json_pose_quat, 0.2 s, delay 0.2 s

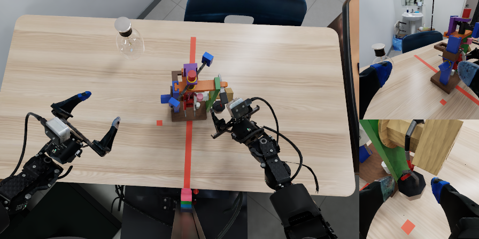R 348 -96 66, 71 52 -48, 59 -81 -1, 51. L 282 209 232, 80 -60 1, -60 -80 -1, 91. Camera 143 19 762, 22 1 -98, 6 -100 0
{"right": {"position": [0.348, -0.096, 0.066], "rotation": [0.161, -0.819, -0.264, -0.483], "gripper": 0.051}, "left": {"position": [0.282, 0.209, 0.232], "rotation": [0.223, 0.666, -0.225, 0.676], "gripper": 0.091}}

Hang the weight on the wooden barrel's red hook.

{"right": {"position": [0.327, -0.113, 0.081], "rotation": [0.160, -0.820, -0.264, -0.481]}, "left": {"rotation": [0.223, 0.666, -0.225, 0.675], "gripper": 0.092}}
